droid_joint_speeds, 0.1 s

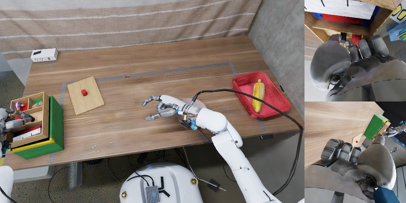R joints -68 -13 -12 -127 -21 -22 39, 444 40 175, -12 87 -48, -97 1 26, 69, tips -59 -123 235, -55 -205 235, -20 -142 134, 1 -143 131, 21 -149 124. L joints 72 37 -30 -109 27 24 -34, 520 537 163, 32 -33 -89, 61 79 -7, 18, tips -62 152 217, -63 179 218, -32 149 122, -11 150 120, 9 156 113. Camera 68 86 850, 53 -10 -84, -18 -98 0

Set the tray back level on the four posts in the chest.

[0.00, 0.00, 0.00, 0.00, 0.00, 0.00, 0.00, 0.24, 0.000, 0.000, 0.000, 0.000, 0.000, 0.000, 0.000, 0.000, 0.000, 0.000, 0.000, 0.000, 0.000, 0.000, 0.000, 0.04, -0.01, 0.10, 0.03, 0.10, -0.06, 0.15, 1.00, 0.000, 0.000, 0.000, 0.000, 0.000, 0.000, 0.000, 0.000, 0.000, 0.000, 0.000, 0.000, 0.000, 0.000, 0.000]
